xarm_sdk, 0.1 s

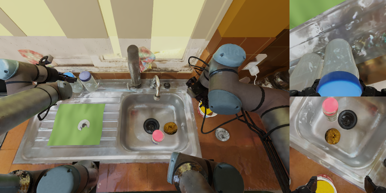R 345 -260 178, 3 -5 -100, 87 50 0, 88. L 518 432 121, 48 -23 -85, 42 91 0, 71. Camera 75 3 754, 44 -2 -90, -1 -100 1
right.set_servo_cartesian([344.7, -259.7, 178.5, 179.9, 3.2, 120.1])
right.set_gripper_position(850)
left.set_servo_cartesian([517.6, 431.9, 121.2, -179.8, 31.8, 155.0])
left.set_gripper_position(688)

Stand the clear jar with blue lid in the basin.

right.set_servo_cartesian([344.6, -259.7, 178.4, 179.9, 3.2, 120.1])
left.set_servo_cartesian([495.2, 426.3, 160.8, -180.0, 31.9, 154.9])
left.set_gripper_position(301)
